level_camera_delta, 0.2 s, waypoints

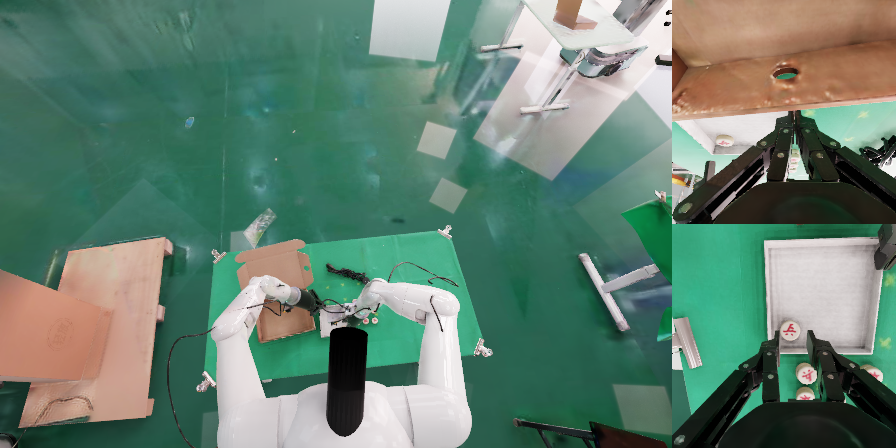R 15 1392 260, -24 97 -7, -9 4 99, 30. L -82 1417 350, 45 89 5, -9 0 100, 2. Camera 1442, -2 88 48, 100 2 0

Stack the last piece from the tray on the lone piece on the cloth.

R495511497501500500501 L500500500500500500498
